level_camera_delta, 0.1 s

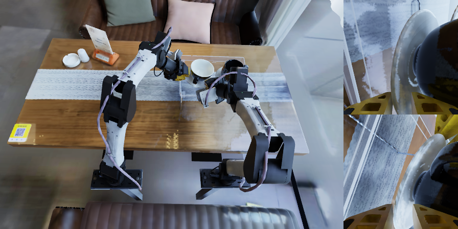R 174 702 516, -47 60 65, -31 -80 51, 16. L 79 700 572, 76 65 3, 65 -76 -5, 15. Camera 873, 2 88 47, 100 -2 0

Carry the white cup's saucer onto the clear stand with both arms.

R511484493500503501499 L480483502493493499499
